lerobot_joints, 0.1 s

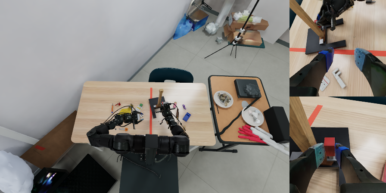R joints 25 15 -45 43 36 -4 14, 426 -103 69, 90 24 -37, 26 -97 0, 14. L joints -26 -63 61 101 -17 -25 -11, 256 62 182, 31 -82 -48, -93 -16 -33, 30. Camera -160 24 1328, 46 2 -89, 4 -100 0
{"right_j1.pos": 25.0, "right_j2.pos": 14.6, "right_j3.pos": -45.4, "right_j4.pos": 42.6, "right_j5.pos": 36.3, "right_j6.pos": -4.3, "right_j7.pos": 13.8, "right_grip.pos": 15, "left_j1.pos": -26.1, "left_j2.pos": -63.3, "left_j3.pos": 61.0, "left_j4.pos": 101.2, "left_j5.pos": -17.4, "left_j6.pos": -25.3, "left_j7.pos": -10.7, "left_grip.pos": 33}

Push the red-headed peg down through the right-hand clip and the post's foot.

{"right_j1.pos": 25.7, "right_j2.pos": 13.7, "right_j3.pos": -45.5, "right_j4.pos": 39.5, "right_j5.pos": 36.2, "right_j6.pos": -2.9, "right_j7.pos": 15.6, "right_grip.pos": 0, "left_j1.pos": -26.1, "left_j2.pos": -63.3, "left_j3.pos": 61.0, "left_j4.pos": 101.2, "left_j5.pos": -17.4, "left_j6.pos": -25.3, "left_j7.pos": -10.7, "left_grip.pos": 33}
